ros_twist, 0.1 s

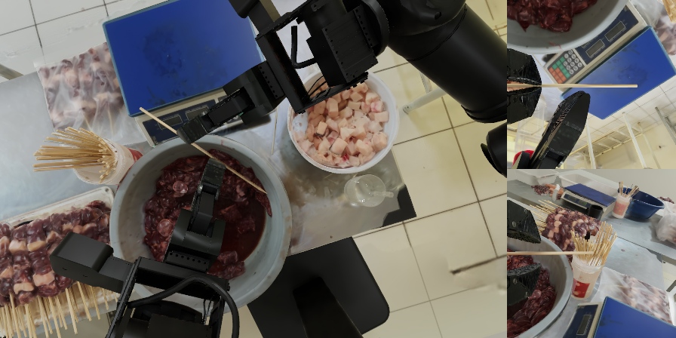R 459 52 300, 12 82 -56, 32 -57 -76, 27. L 392 40 300, 63 -40 -66, 35 -62 71, 3. Camera 327 -6 735, 7 -2 -100, -45 -89 -2

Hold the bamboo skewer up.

right_twist: {linear: {x: 0.002, y: 0.032, z: -0.023}, angular: {x: 0.00, y: 0.00, z: 0.00}}
right_gripper: {position: 0.026}
left_twist: {linear: {x: 0.000, y: 0.000, z: 0.000}, angular: {x: 0.00, y: 0.00, z: 0.00}}
left_gripper: {position: 0.001}
